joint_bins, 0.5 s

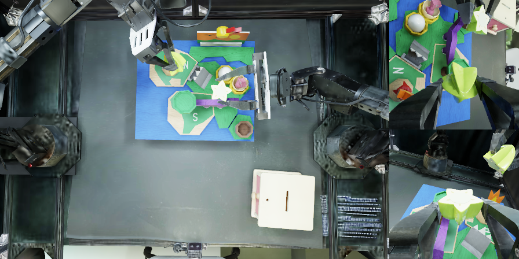R joints -40 -9 49 -61 -55 29, 132 -64 234, -10 99 -8, 97 12 23, 45. L joints 42 11 -13 -43 82 29, 195 47 274, -40 -57 -72, -84 -8 54, 35. Camera 6 -14 861, 5 2 -100, 0 -100 -2

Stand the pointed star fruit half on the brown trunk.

113 139 154 104 65 122 0 97 128 126 175 126 103 0
